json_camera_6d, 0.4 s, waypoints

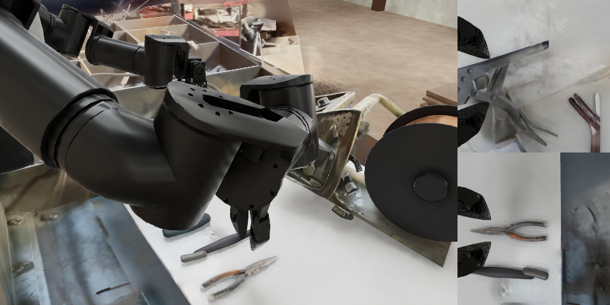R 38 171 773, -1 87 50, -55 -42 72, 34. L -103 -19 1184, 0 86 52, -86 26 -44, 67. Camera 641, 0 -86 -52
{"right": {"position": [0.038, 0.171, 0.773], "rotation": [-0.832, 0.269, -0.485, -0.555, -0.421, 0.718], "gripper": 0.034}, "left": {"position": [-0.103, -0.019, 1.184], "rotation": [0.513, 0.445, -0.734, -0.859, 0.265, -0.439], "gripper": 0.067}}

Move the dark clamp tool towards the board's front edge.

{"right": {"position": [0.038, 0.171, 0.773], "rotation": [-0.832, 0.269, -0.485, -0.555, -0.421, 0.717], "gripper": 0.035}, "left": {"position": [-0.043, 0.020, 1.101], "rotation": [0.073, 0.512, -0.856, -0.997, 0.040, -0.061], "gripper": 0.026}}
